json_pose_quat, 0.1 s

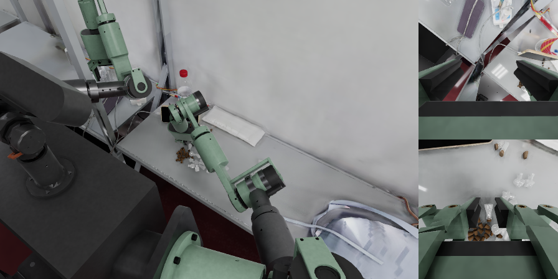R 457 148 27, 37 17 -92, 41 -91 0, 24. L 407 459 240, 0 0 -100, 66 -75 0, 75. Camera -109 -328 953, 52 35 -78, 56 -83 0
{"right": {"position": [0.457, 0.148, 0.027], "rotation": [0.044, -0.957, -0.204, -0.201], "gripper": 0.024}, "left": {"position": [0.407, 0.459, 0.240], "rotation": [0.001, -0.935, -0.356, 0.001], "gripper": 0.075}}

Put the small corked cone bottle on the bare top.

{"right": {"position": [0.456, 0.148, 0.022], "rotation": [0.043, -0.958, -0.202, -0.197]}, "left": {"rotation": [0.000, -0.935, -0.356, 0.000]}}
